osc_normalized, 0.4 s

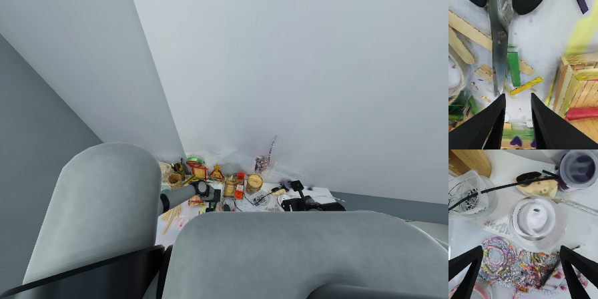R 304 -278 145, 44 8 -89, 17 -98 0, 89. L 383 128 35, 24 0 -97, 4 100 1, 28. Base. Camera 65 59 788, 69 0 -72, 0 -100 0

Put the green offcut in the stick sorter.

[0.000, 0.000, 0.000, 0.000, 0.000, 0.000, -0.99, 0.004, -0.007, -0.023, -0.002, -0.003, 0.001, 0.38, 0.000, 0.000, 0.000]
